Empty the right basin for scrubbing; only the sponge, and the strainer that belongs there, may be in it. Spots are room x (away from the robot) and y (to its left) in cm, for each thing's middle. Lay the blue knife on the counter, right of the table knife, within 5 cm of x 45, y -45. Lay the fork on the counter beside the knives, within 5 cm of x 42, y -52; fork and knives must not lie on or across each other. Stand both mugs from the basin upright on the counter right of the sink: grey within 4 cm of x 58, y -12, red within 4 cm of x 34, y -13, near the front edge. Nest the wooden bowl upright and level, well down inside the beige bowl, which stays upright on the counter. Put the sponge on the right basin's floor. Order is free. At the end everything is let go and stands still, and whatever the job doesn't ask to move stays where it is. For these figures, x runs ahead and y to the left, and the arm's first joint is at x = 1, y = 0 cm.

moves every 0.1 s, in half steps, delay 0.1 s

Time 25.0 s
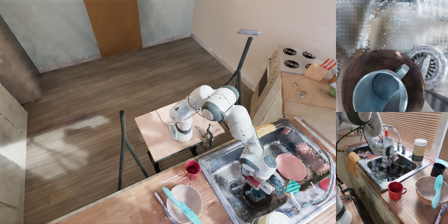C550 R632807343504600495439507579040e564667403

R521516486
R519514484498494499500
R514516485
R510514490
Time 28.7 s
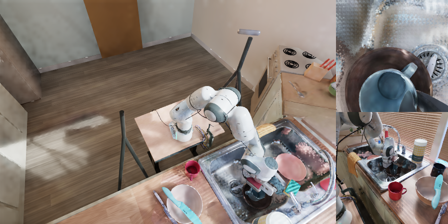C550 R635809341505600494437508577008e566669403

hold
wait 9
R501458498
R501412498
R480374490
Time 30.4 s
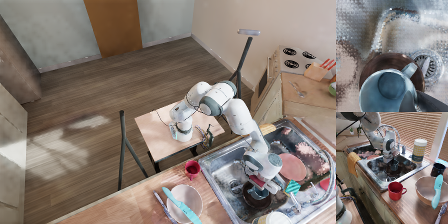C550 R632792339506600494436508577007e559661408

R394386468
R384380461
R380374457
R377372458
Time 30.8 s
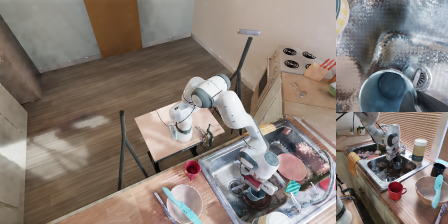C550 R619779334506600495436508577007e550654414

R388386463
R397402468
R407418470
R434440481
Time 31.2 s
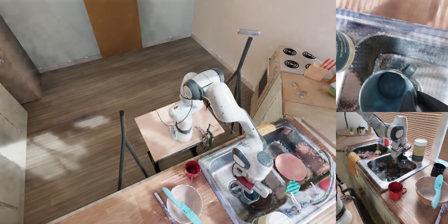C550 R601765327505600494436508577007e542650421

R434448478
R428450476
R416448469
R429450474
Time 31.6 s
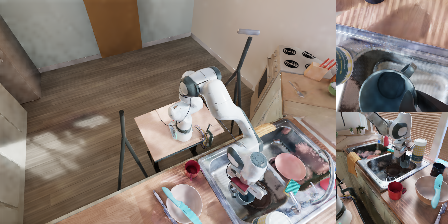C550 R594762325505600495436508576007e539648424

R423454472
R419456472
R411460468
R426462475
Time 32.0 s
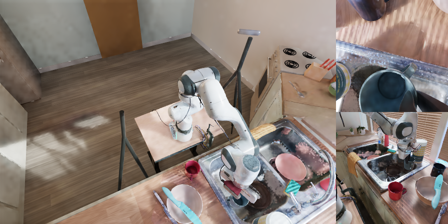C550 R583760320505600494436508576007e536648424

R423466472
R420468473
R411470468
R429470474
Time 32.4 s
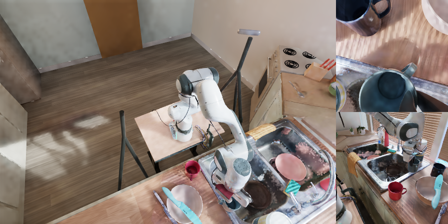C550 R572759316505600494436508576007e535648424

R430480473
R438490473
R440496473
R443500472
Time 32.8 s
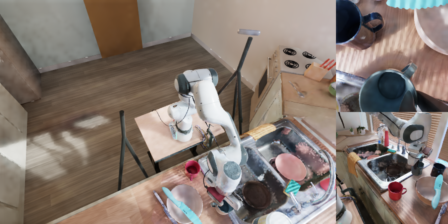C550 R562760314505600495436508576007e533648423

R456500472
R472504474
R485506476
R492506477
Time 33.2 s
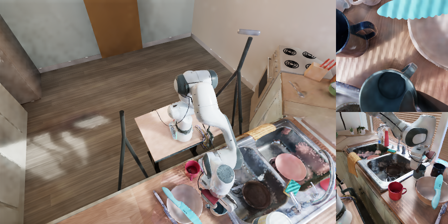C550 R556763313505600496436506577007e533648422

R494506478
R493504480
R494502481
R493506482
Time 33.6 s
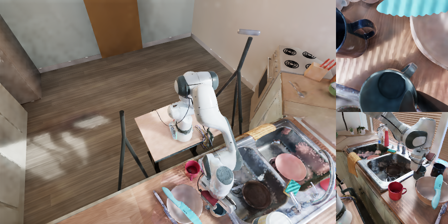C550 R556765312505600496436507577008e533649420

R492508484
R491506486
R492506487
R492506487
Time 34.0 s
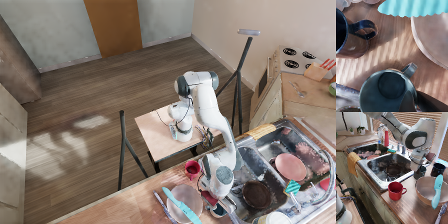C550 R557765312506600495436508577007e533649420

R492506487
R492506487
R491506488
R491506488
R493506490
R493506492
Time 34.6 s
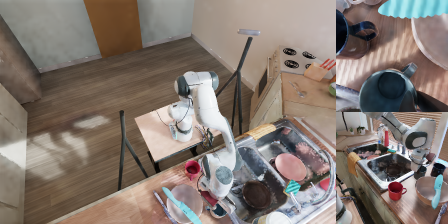C550 R556765311506600494437508577007e533649420

R493506492
R493506492
R495506494
R496506495
R498506496
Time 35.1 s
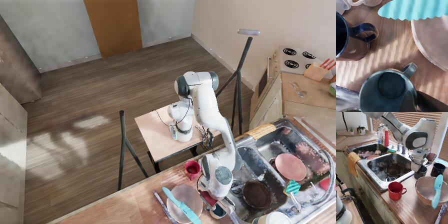C550 R556765310506600494437509577007e533649420

R498506496502500501526
R500506497502500501526
R501502498502500501519
R506490495
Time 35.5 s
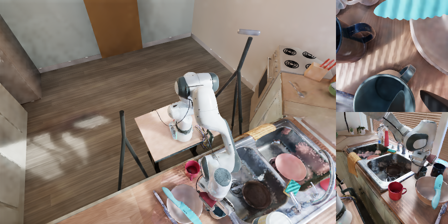C550 R555768311505600495437507578031e533650418

R509478494
R507476498
R502482504
R498488509
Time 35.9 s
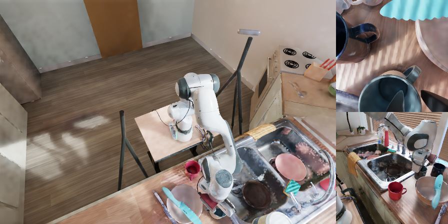C550 R556767309505600494437508577033e534650417

R498492513
R498494513
R498498513
R496500512
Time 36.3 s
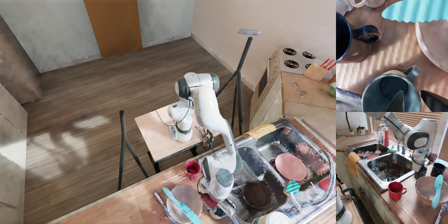C550 R556766309505600494437508577033e534650418

R497502510
R498502506
R498502503
hold
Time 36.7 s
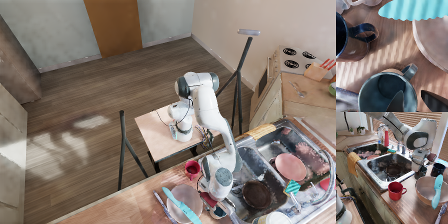C550 R556766310505600495437508577033e533649419

hold
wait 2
R497456500
R495410504
R478394503499486502500
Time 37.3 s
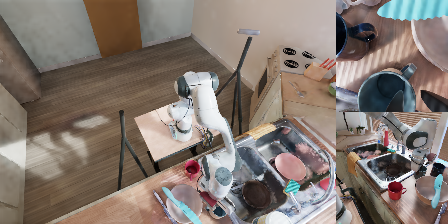C550 R556765311506600495437508577033e533649420

R460394503499470504500
R446424499498454506500
R435456496498446509500
R433480492498442509500
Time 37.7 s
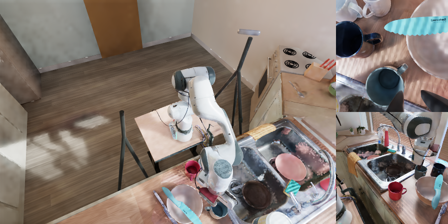C550 R552750312507600494428509569033e530647427

R434490491500442510500
R437494490500442510500
R437492490500442510500
R437488490501440508500
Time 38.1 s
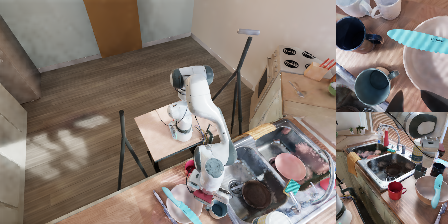C550 R543748312506600495412507546033e528646429

R437486490501440508500
R437486490501440508500
R437486490500440507500
R436488492500440507500
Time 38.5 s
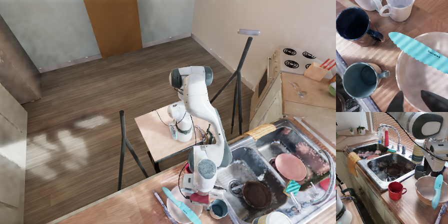C550 R535748312505600497402505520033e527646429

R436488492501440508500
R436488492501440508500
R436488492501440508500
R436488489501440508500
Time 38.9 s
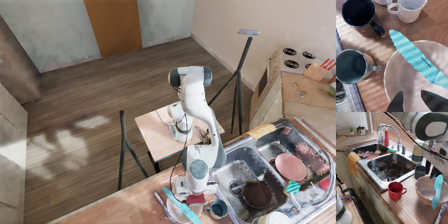C550 R526747313504600497400504492033e526646429

R434488491501440508500
R436488489501440508500
R436488489502442507500
R451492488502458507500
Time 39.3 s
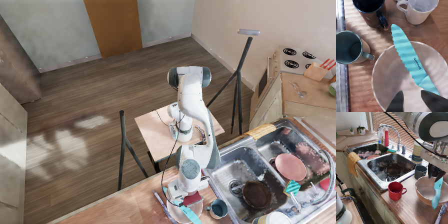C550 R518746313503600498407502464033e525646429

R454492488502460507500
R457494488502462507500
R458494486502460507500
R464496485502470507500
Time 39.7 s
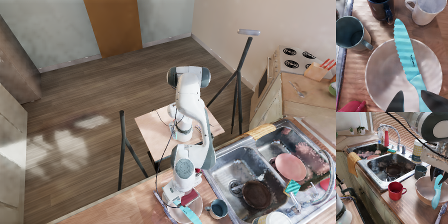C550 R513745313503600498415502447033e524646430

R466496485502474507500
R468498486502476507500
R468498486504476508500
R466498485504474508500
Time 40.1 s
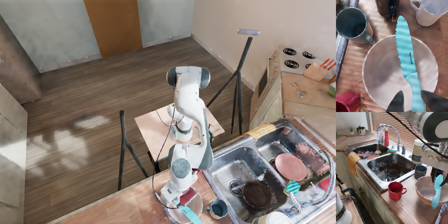C550 R510744314503600498421501438033e523646430

R465498484505474506500
R468500483504478505500
R472502481504484505500
R479504482504488505500
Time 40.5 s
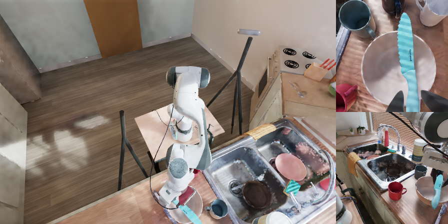C550 R507744314502600499427501431033e523646430

R483504482504492505500
R486502482504492505500
R484502481504494505500
R486502482504494505500
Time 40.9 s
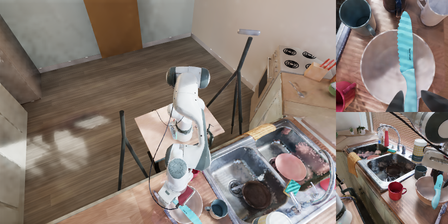C550 R506744314502600499429501430033e523647429

R488504486502496504500
R494504491
R500500497
R503498502
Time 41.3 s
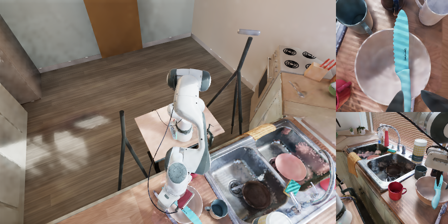C550 R504745311500600501431501428033e524647425

R504494505
R502494507
R502496507
R502496507
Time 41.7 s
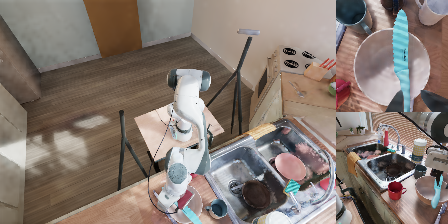C550 R504745311500600501431500428033e524647425

R502496507
R502496507
R502498507
R504500505
R504504505
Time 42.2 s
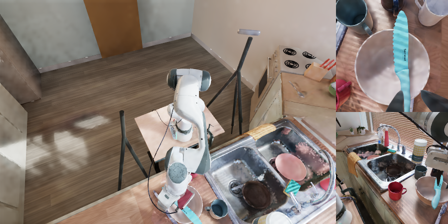C550 R504744311500600500431500428033e524647426

R502504504
R500504503
hold
hold
